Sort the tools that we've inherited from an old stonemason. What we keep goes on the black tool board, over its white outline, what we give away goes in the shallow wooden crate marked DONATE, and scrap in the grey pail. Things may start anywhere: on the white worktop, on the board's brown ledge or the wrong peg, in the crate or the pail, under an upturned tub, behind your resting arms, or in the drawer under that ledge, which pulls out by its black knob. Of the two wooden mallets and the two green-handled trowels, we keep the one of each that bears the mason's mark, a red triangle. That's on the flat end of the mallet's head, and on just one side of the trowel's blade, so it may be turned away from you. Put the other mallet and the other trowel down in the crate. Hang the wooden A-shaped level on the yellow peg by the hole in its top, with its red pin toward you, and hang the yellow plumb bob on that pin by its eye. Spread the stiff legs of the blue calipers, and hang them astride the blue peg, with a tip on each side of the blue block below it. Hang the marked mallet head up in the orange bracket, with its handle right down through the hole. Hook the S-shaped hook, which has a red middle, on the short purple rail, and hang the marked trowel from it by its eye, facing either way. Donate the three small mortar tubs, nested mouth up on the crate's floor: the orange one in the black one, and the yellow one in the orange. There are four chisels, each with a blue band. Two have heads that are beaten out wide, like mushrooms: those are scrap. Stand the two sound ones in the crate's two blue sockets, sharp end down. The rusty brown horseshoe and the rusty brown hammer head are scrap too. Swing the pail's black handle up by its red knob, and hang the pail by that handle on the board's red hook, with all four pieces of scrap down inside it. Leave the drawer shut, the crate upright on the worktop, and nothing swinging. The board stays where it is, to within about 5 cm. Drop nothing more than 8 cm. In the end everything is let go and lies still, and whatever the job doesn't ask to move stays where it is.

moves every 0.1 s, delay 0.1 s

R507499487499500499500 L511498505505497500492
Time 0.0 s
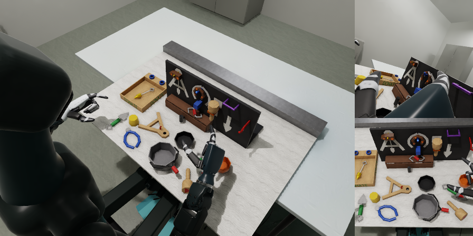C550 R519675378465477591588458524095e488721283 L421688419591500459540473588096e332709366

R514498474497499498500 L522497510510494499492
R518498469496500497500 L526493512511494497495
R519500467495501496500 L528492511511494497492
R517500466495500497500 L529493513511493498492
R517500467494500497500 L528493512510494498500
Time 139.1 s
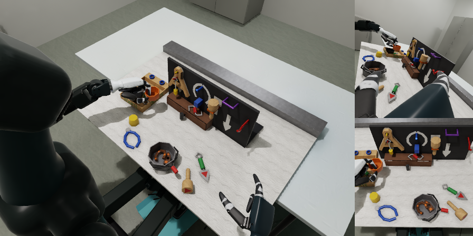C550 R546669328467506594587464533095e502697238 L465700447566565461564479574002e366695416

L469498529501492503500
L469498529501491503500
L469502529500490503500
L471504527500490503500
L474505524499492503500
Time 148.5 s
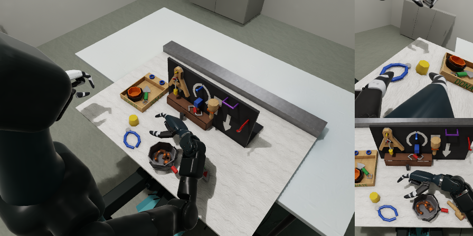C550 R475701412412535533526477594065e502703319 L408680438569569479542486590026e319682395

R476506524496496491500 L501498502
R472507529495496490500
R478500522498497494500
R478500522498497493500
R477508524497497489500
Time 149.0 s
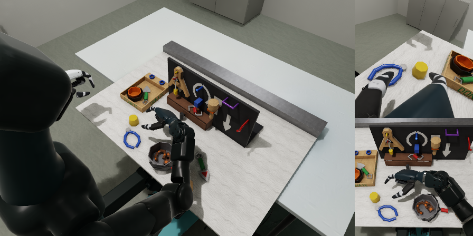C550 R465705422416548525518480596065e498697331 L409680438570569479542485590026e320683395

R474509526496497488500
R473506524497497489500 Le504507499
R477505520497498490500 Le505508500
R481505515498498491500
R485503512499498493500
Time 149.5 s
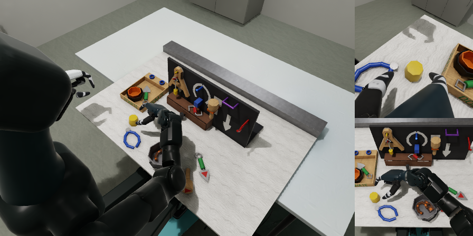C550 R456711431426564519512485598065e492690341 L409680438570569479542485590026e321685395

R489504508499499496500e496489510
R492505505e499493506
R496506503
R498506503500500499500
R496506502 Le506508500
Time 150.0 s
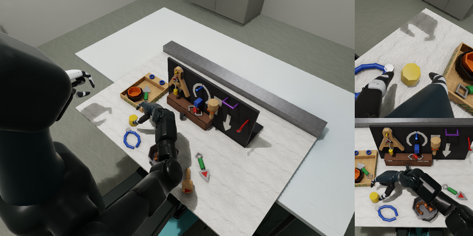C550 R452715434429568517510486599065e490687345 L409680438570569479541485590026e321685395

R494506502500500499500 Le506509500
R494505502 L501498499
R496504502
R498502501
hold
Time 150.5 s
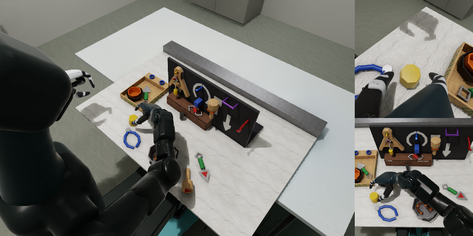C550 R451716434429569517510486599065e489687345 L409680438570569479541485590026e323687395

hold
hold
R496507501
R493512502
R491515501
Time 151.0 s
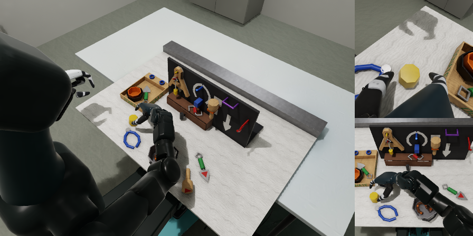C550 R450717435430569518510485598064e488687346 L409680438570569479542485590026e323687395

R492514501
R494510500
R496507500
R497503500e501496502
R498502500e502496502
